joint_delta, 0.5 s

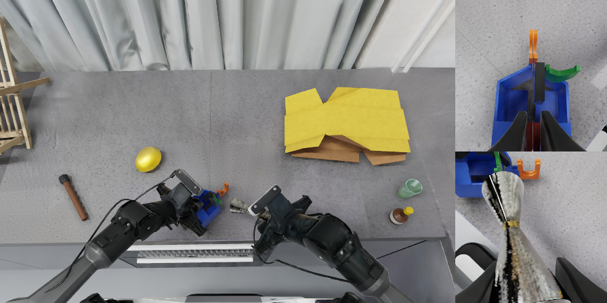R joints 43 64 -64 -1 63 1, 202 -103 163, 39 33 -86, 68 -74 2, 42. L joints -38 74 -55 -10 39 14, 256 68 103, 40 -43 -80, -72 -69 1, 9. Camera 6 -14 864, 47 0 -88, 0 -100 0

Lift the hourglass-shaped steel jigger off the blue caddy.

R499505498499500501490 L500500500500499500517
